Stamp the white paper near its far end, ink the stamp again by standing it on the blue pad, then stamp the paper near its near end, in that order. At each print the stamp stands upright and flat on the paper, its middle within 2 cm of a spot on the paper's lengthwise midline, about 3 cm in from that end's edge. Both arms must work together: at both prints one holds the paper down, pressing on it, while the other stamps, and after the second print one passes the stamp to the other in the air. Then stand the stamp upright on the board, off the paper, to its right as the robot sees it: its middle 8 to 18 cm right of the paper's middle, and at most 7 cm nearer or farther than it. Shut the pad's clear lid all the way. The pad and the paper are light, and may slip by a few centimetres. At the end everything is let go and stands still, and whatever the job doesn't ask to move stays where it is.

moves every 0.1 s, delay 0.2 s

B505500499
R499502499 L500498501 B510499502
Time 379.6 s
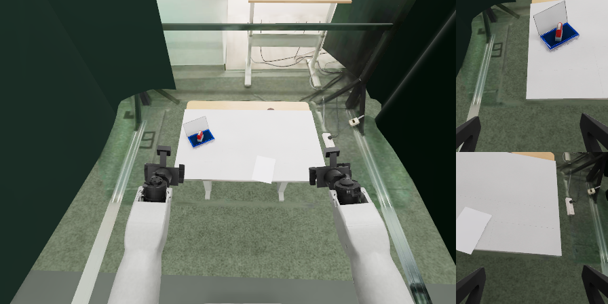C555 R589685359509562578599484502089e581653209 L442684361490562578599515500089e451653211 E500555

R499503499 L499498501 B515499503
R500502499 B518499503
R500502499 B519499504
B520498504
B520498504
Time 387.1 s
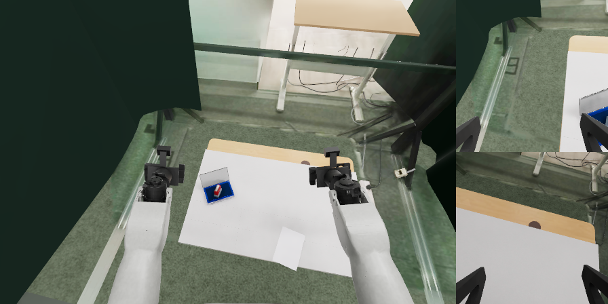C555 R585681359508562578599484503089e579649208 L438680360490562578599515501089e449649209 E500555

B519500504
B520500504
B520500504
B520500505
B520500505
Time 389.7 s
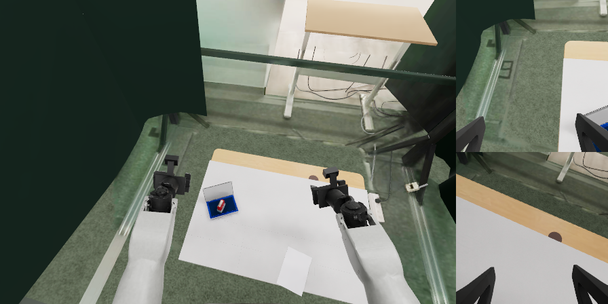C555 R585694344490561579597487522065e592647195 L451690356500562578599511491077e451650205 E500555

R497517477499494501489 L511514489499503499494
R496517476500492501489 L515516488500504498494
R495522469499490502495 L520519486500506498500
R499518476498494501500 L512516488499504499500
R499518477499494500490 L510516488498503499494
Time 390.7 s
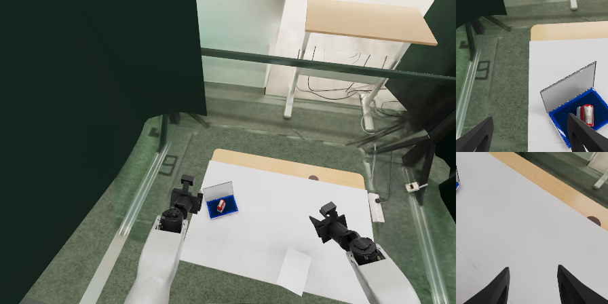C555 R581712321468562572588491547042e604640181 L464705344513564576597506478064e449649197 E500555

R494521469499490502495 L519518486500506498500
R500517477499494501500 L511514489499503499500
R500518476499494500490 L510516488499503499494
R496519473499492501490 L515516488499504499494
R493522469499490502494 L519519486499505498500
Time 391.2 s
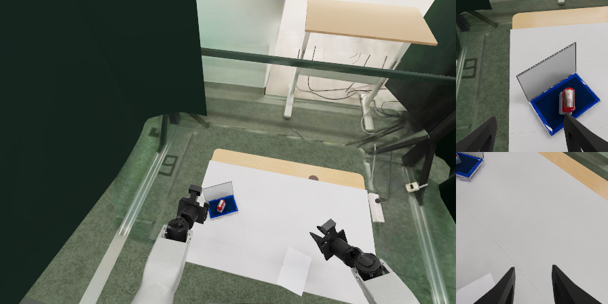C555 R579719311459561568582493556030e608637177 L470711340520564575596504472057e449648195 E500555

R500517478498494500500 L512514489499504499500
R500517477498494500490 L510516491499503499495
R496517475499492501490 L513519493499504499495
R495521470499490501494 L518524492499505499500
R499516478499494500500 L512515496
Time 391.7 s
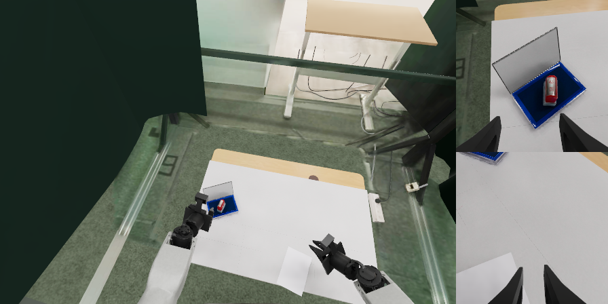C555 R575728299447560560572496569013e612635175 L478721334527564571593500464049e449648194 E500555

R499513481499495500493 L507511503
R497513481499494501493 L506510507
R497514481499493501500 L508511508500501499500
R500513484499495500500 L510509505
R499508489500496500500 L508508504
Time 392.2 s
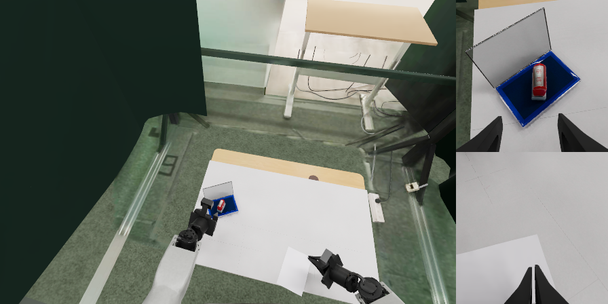C555 R574735289440561553566499576003e613634175 L481727334529565570592500462049e450649197 E500555

R499504494 L506505503
R499504494500497500496 L505504503
R499504495 L504502504
R499505494499498500500 L504503504
R499504494500498500500 L505502504
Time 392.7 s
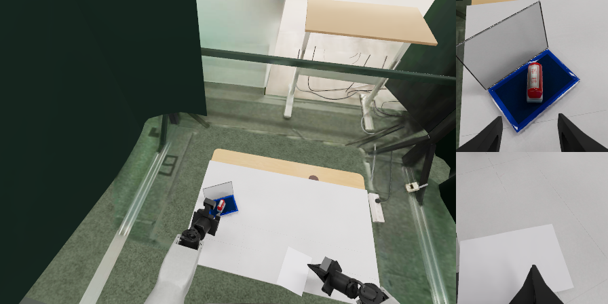C555 R573738284438561550562499579000e614634175 L482731336530565570592500461049e452649200 E500555

R498504494500497500500 L505503504
R499504495 L505502504
R500502498 L504501503
L503499502
L503499501
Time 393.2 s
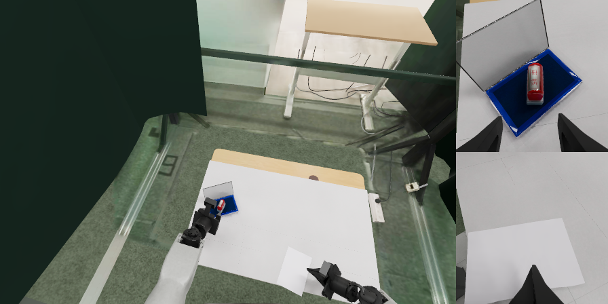C555 R573740282437561548560499580000e614634175 L483732337530565570592500461049e452650201 E500555

L503499501
L503499501
L503499501
L502499501
hold
hold
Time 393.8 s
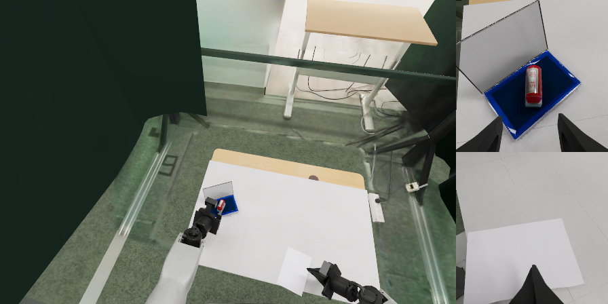C555 R573740282437561548559499580000e614634176 L484732337530565570592499461049e453650202 E500555

hold
R499507499 L501503502
R499514498 L503507505500501500500
R498523498500499500500 L506513511500502500500
R496527499 L508515516
R496523501 L508514518
R498516503 L508511517
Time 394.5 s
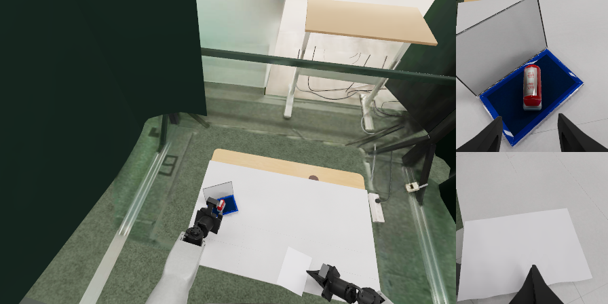C555 R573749280436561546558499582000e612636179 L486738341531565570592500460049e455650208 E500555

R499510503 L507509513501501500494
R499508503 L505508510500501500494
R500505501 L502504506500500500460
R500504499 L500500503500500500460
R501504499 L500499500500500500471
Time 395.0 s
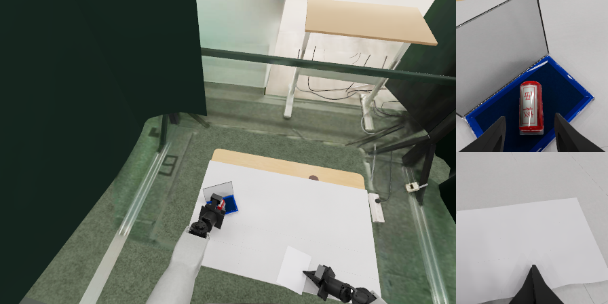C555 R572752282434559547557498582000e609639183 L488742346531565570591500459029e457650215 E500555

R501504499 L500500499500500500481
R500504499 L500500499500500500481
R500504499 L500500500500500500481
R501504499 L500493499
R501504499 L500488499
R501504499 L499487498
R500504499 L498495497
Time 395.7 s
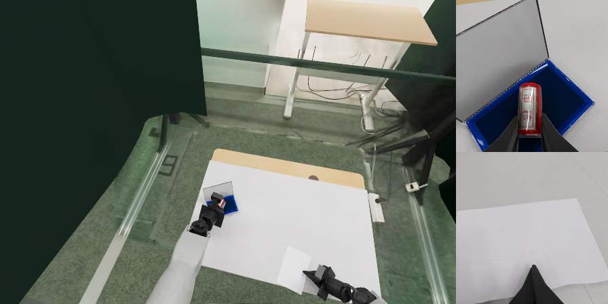C555 R572752282434559547557498582000e609639183 L489738347532563570591500459019e457650215 E500555

R501504499 L497497495
R501504499 L497495496
R501504499 L497494495
R501504499 L497495495
R501504499 L497495495
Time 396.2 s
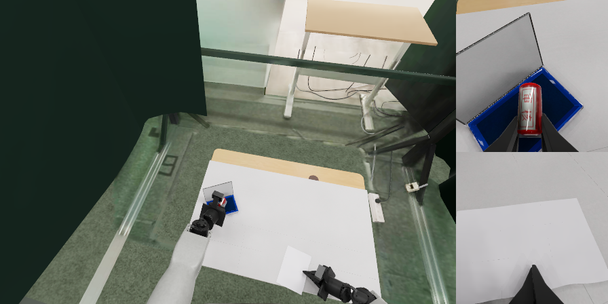C555 R572752282434559547557498582000e609639183 L490735346532563570591500459019e457650212 E500555

R501504499 L497497496
R501504499 L496499497
R501504499 L496500498
R501504499 L496501499
R501504499 L496501499
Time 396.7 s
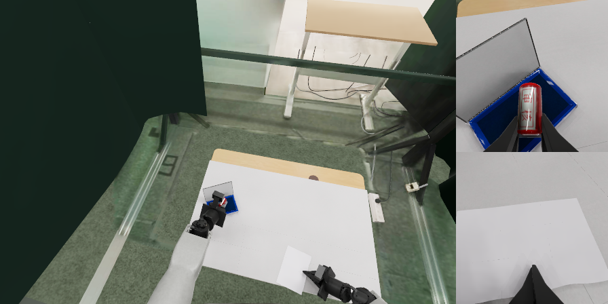C555 R572752282434559547557498582000e609639183 L490733344532563570591500459019e456650210 E500555

R501504499 L496501499
R501504499 L496502499
R500504499 L496501499
R501504499 L498501499
R501504499
R501504499
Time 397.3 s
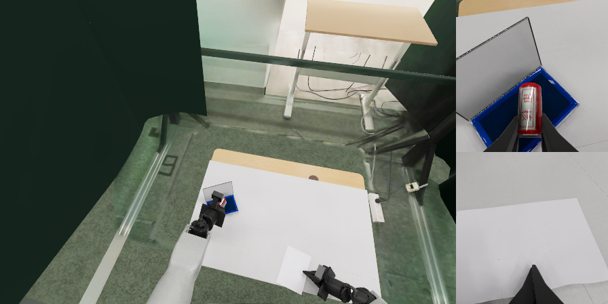C555 R572752282434559547557498582000e609639183 L489733344532564570591500459019e455650210 E500555

R501504499
R501504499
R500504499
R501504499 L507499497500503500490
R501504499 L514499493500507500490
R500504499 L524499487500512500490
R501504499 L531498483500515500490
R501504499 L525498486500512500490
R500504499 L524497487501512500490
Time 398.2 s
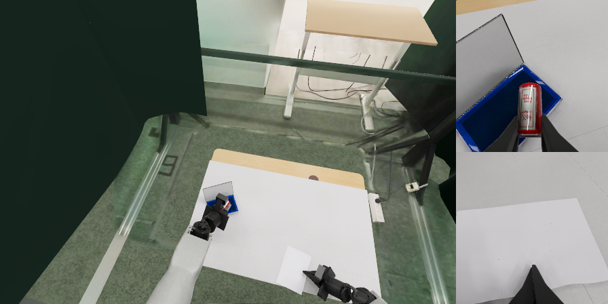C555 R572752282434559547557498582000e609639183 L499734338543565563583499445019e453650209 E500555

R501504499 L528497485501514500490
R501504499 L527498485501513500490
R500504499 L526498487501512500490
R501504499 L529497486501514500490
R501504499 L528497486501514500490
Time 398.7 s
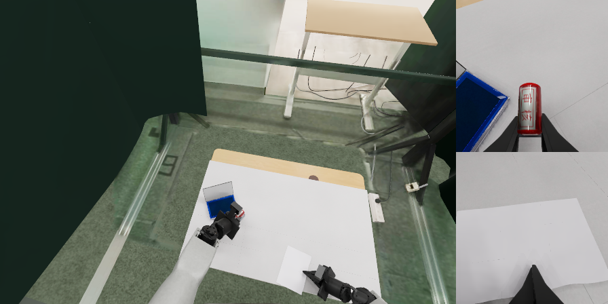C555 R572752282434559547557498582000e609639183 L512734329556565552569499428019e450650209 E500555

R501504499 L527498486501513500490
R501504499 L528499484501514500490
R500504499 L528500484501513500490
R500504499 L528500483501513500490
R501504499 L529500482501514500490
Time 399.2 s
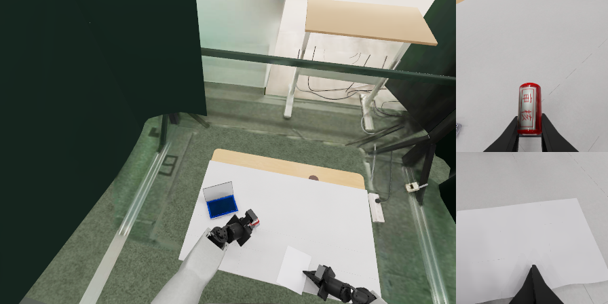C555 R572752282434559547557498582000e609639183 L526734321566564539552499415019e449650212 E500555

R501504499 L528500484501513500490
R500504499 L528500485501513500490
R500504499 L530499484501514500490
R501504499 L530498484501514499490
R501504499 L532498484501513499490
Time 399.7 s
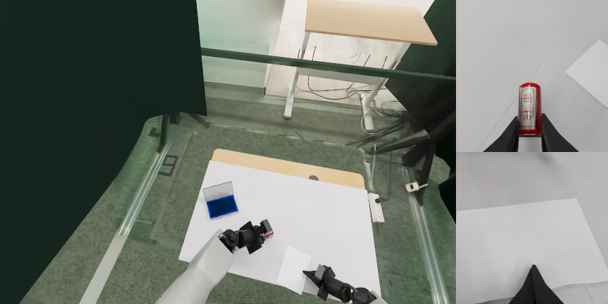C555 R572752282434559547557498582000e609639183 L539736311572565523530499405019e450650216 E500555

R501504499 L533499483501514499490
R501504499 L533498483500514499490
R501504499 L533497485500513499490
R500504499 L533497485501513499490
R501504499 L532498484501513499490
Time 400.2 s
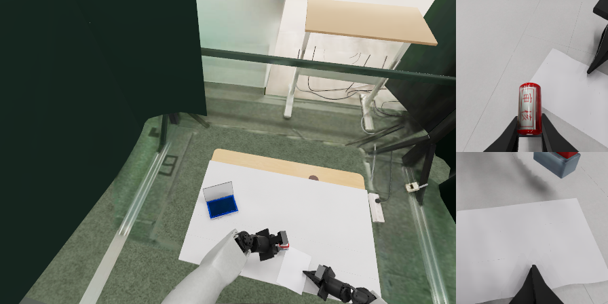C555 R572752282434559547557498582000e609639183 L554736300576565503505499400019e455650222 E500555

R501504499 L527504488501511499490
R500504499 L520508493501508500490
R501504499 L514510496500505500490
R501504499 L512507496500504499490
R501504499 L510505496500503499490
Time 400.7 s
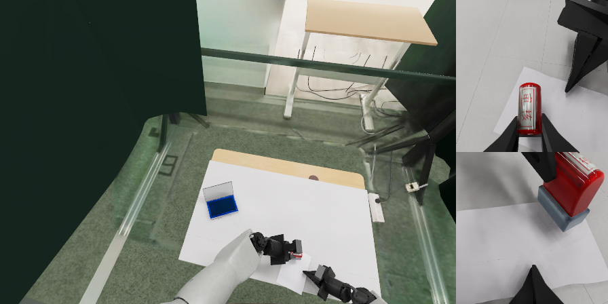C555 R572752282434559547557498582000e609639183 L563740295576565493491499400019e461649227 E500555

R501504499 L507504498
R501504499 L505504500
R501504499 L504505501
R501504499 L504505501
R501504499 L505504501
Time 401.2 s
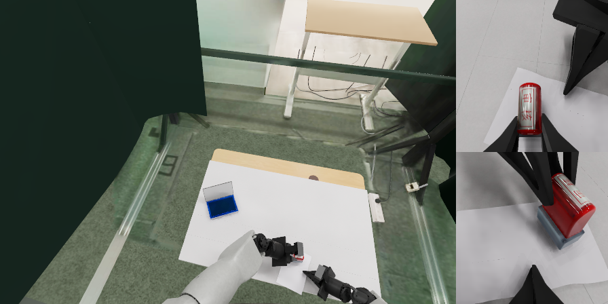C555 R572752282434559547557498582000e609639183 L564744294576564491489499401019e464649229 E500555

R501504498 L505503500
R501504499 L504501500
R501504499 L503501500
R501504499 L502500499
R500504499 L502500499
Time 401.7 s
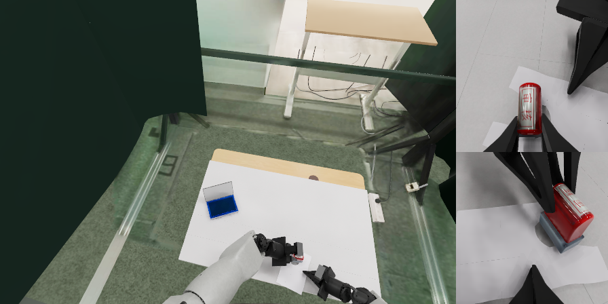C555 R572752282434559547557498582000e609639183 L565745294577564491489499401019e466649230 E500555

R500504499 L502500499
R501504499 L502500499
R501504499 L502500499
R501504499
R501504499
R501504499
R501504499
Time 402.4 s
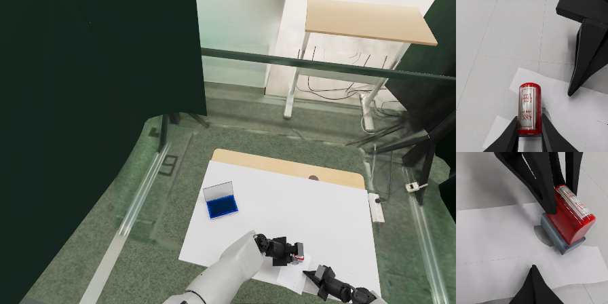C555 R572752282434559547557498582000e609639183 L566745294576564491488499401019e465649229 E500555

R500504499
R500504499
R501504499 L500491500
R501504499 L500483500
R501504499 L488474509501497499490
R501504499 L473473517501494500490
R501504499 L462484522500491500490
R501504499 L460495523500491500490
R501504499 L464500521500491500490
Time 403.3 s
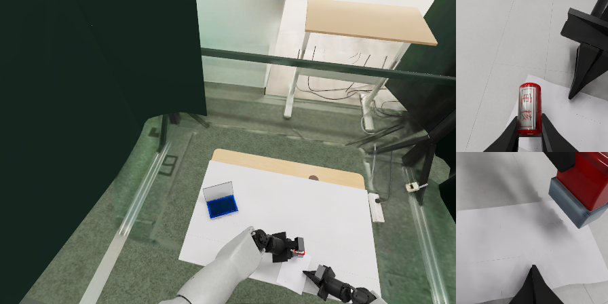C555 R572752282434559547557498582000e609639183 L560735299577564496494501400019e459649227 E500555

R500504499 L467498520500491500490
R501504499 L468496521500491499490
R501504499 L467496522500491499490
R500504499 L465497522500491500490
R501504499 L466498522500492500490
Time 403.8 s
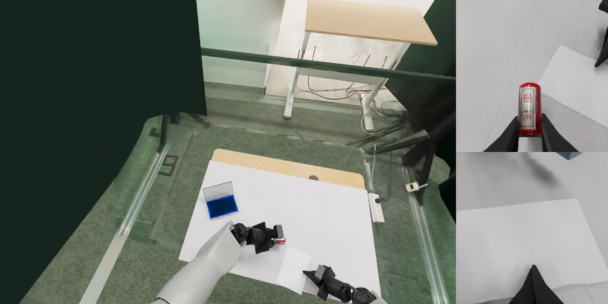C555 R572752282434559547557498582000e609639183 L542735311576564509511500401019e450649225 E500555

R501504499 L467497522500492500490
R501504499 L467496523500491500490
R501504499 L466496522500491500490
R500504499 L466497521500491499490
R501504499 L466497522500491499490
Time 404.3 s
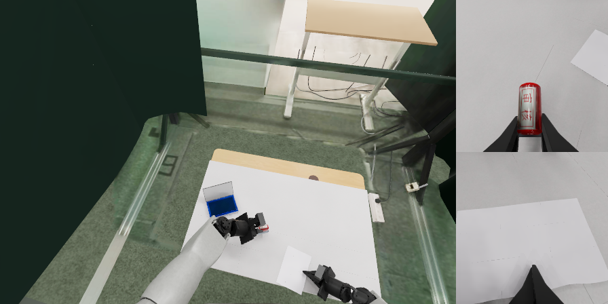C555 R572752282434559547557498582000e609639183 L527734322574564520526500403019e445648224 E500555

R501504499 L466497522500491500490
R501504499 L466497523500491500490
R500504499 L466498523501491500490
R501504499 L466499523501491500490
R501504499 L466498523500491500490
